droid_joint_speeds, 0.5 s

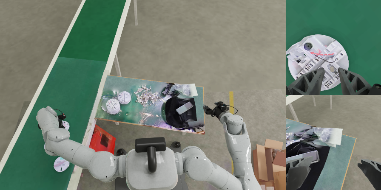R joints -143 -37 143 -117 60 37 17, 389 -442 219, 80 15 -58, 16 -99 -3, 79. L joints 2 -26 48 -38 -47 10 -59, 344 634 28, -2 1 -100, -67 -74 0, 21. Camera -105 27 1299, 49 -1 -87, -5 -100 -2

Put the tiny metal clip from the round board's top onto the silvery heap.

[0.00, 0.00, 0.00, 0.00, 0.00, 0.00, 0.00, 0.00, 0.01, 0.00, 0.00, 0.00, -0.01, 0.00, 0.01, 1.00]
